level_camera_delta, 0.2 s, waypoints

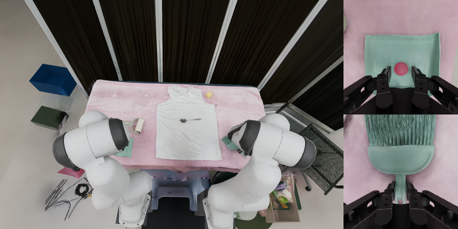R 501 1142 387, -1 100 0, 85 1 53, 19. L -317 1139 409, 0 100 0, -1 0 -100, 40. Camera 1164, 2 86 50, 100 -2 0

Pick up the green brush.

R500492499500500500481 L500494500500500500499
